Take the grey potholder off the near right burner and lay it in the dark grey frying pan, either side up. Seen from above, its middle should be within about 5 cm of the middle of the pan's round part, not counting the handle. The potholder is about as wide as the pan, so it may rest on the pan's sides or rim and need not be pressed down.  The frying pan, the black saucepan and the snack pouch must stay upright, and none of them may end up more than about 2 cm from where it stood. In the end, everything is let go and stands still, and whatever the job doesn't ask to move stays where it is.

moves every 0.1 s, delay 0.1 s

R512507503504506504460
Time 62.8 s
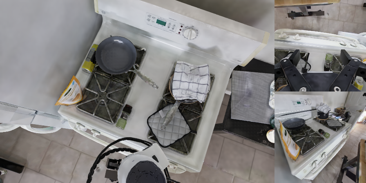C577 R494674223488599494597510478088e498611108

R525515506508511507460
R524515504508511507460
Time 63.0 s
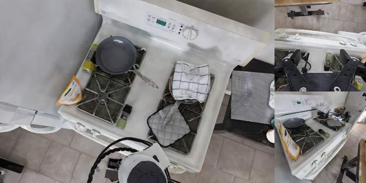C577 R496675225487599496596512475075e498611108

R529518502509514510467
R530519502512515511476
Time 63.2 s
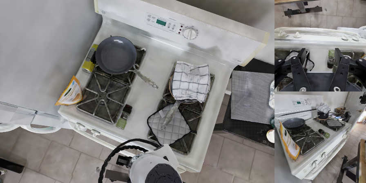C577 R501678226483599500594516469057e499611107

R523515501511512509485
R526517500512513510495
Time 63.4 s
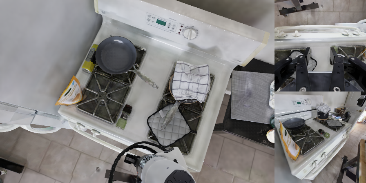C577 R506681228479598506590522463041e499612105

R528518501513514511500
R522514500511511509500
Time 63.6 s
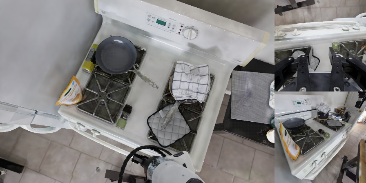C577 R510683229476596513586527458042e498613104

R526516501511513510500
R528517503513514510500
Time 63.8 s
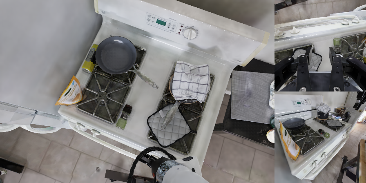C577 R515687230472594520581534453042e498613102

R522514502511511509500
R526516501512512509500
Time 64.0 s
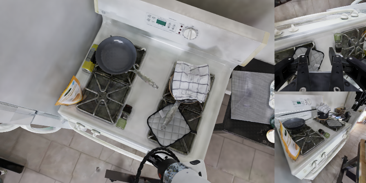C577 R519689231470592525577539450042e499613102

R529517503513514510500
R523513502511512508500
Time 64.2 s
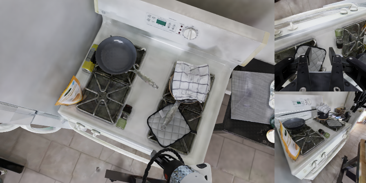C577 R523691232468589532572545447042e499614101

R526517502512513509500
R528519503513514510500
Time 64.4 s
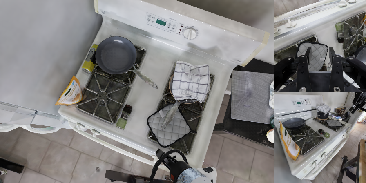C577 R528694233467585540565551444042e500614101

R522515502511511508500
R525519502511513509500
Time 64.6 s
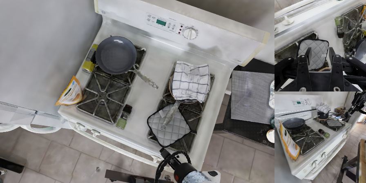C577 R531697233466582545560556443042e500614100

R528522505512514510500
R523519505510511508500
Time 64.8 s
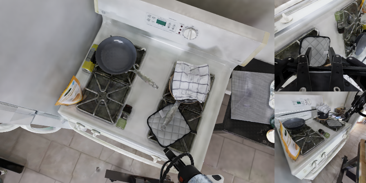C577 R535699234466578552554561442042e502614100

R524524505510512509500
R525527508511514509500
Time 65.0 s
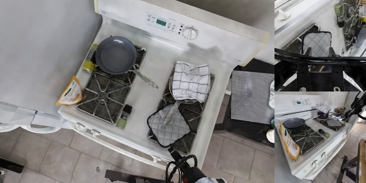C577 R539702234466575557547566442042e504613101

R519521507510511508500
R519525506509511508500
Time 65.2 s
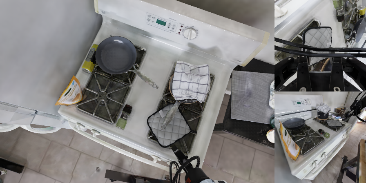C577 R543706235467570564540571442042e507613102

R518524506509511507500
R518523506509511507500
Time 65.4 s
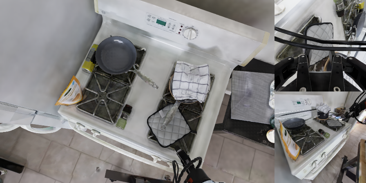C577 R546710236468565569532576444042e511612104

R513518504506508505500
R511516504506507504500
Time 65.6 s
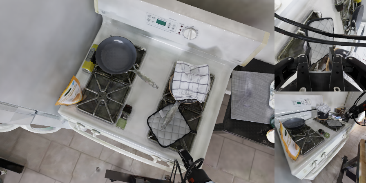C577 R548713236469562572528578444042e513612106

R509513504505506503500
R509513504505506503500e511497512
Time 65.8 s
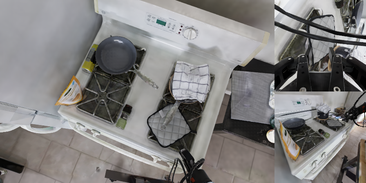C577 R549715237470559575524581446042e516612107

R508512503505505502500e508497513
R508511503504505502500
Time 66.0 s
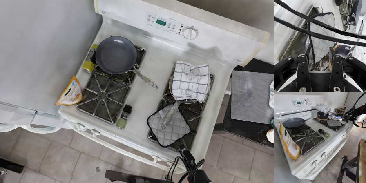C577 R550716237471558576522582447042e516612108

R508510503504505502500
R508508504504504502500
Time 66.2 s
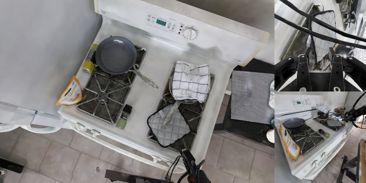C577 R551718237473556578519583447042e517611110

R508507504504504502500
R507505504503503501500
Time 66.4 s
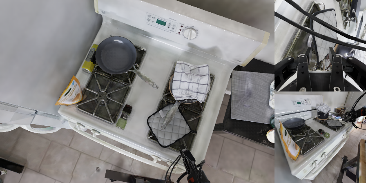C577 R551719237473555579517583448042e518611111

R506502505503502501500
R505500505
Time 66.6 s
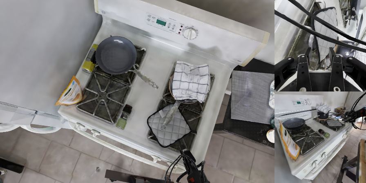C577 R552720236474555580516584448042e519611112

R504498505
R503498504
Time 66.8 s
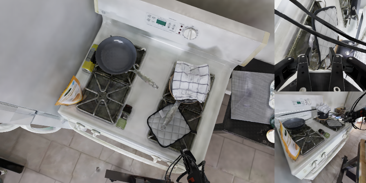C577 R552721237474555580516584448042e519611112

R503497504
R502497504
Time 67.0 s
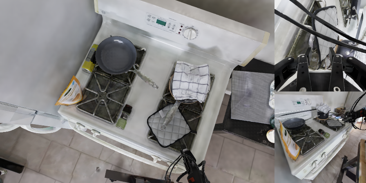C577 R552721237475554580516584448042e519611112

R502498504
R501499503
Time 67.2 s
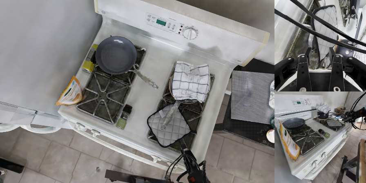C577 R553720237475553581516585449042e519611113

hold
hold
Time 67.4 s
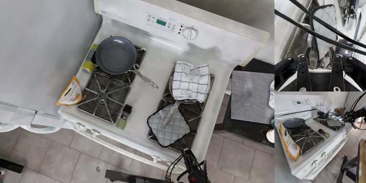C577 R553720238474553581516585450042e520611113

hold
hold
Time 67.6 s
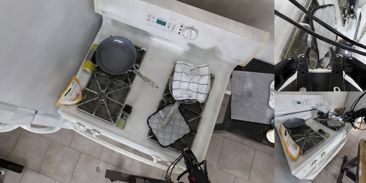C577 R553720238474553581516585450042e520611113

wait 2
R498506502
R497513504
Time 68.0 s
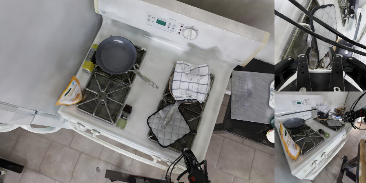C577 R553720238474553581516585450042e520611114

R496519506
R497524507
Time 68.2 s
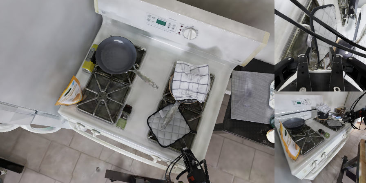C577 R552723239474552582515586451042e521610117

R498524510
R499524512
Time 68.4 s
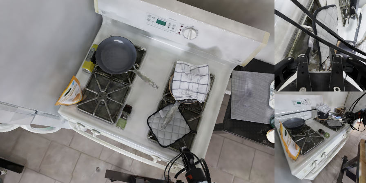C577 R551725240474551582515586451042e521610120

R498521515
R497518518
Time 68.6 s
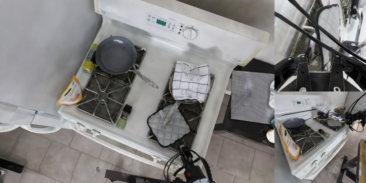C577 R550728243474551582515586451042e521609127

R496514520
R496511522
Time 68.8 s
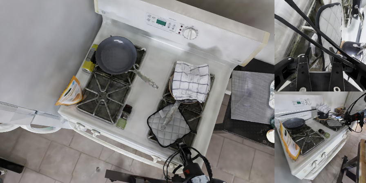C577 R550729245474551582515586451042e521608131

R495509522
R495508522
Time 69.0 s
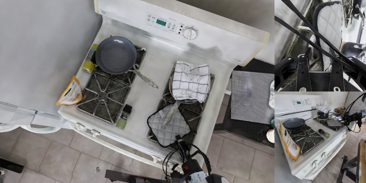C577 R549730249474552582515586451042e520608137

R496507515498500499460
R497506508498500499460
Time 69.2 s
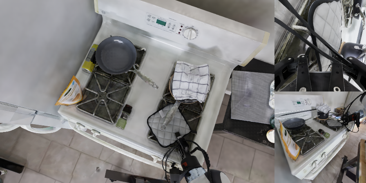C577 R549731252475552582516585450035e519608140

R497505503498500500460
R497503500499500500470
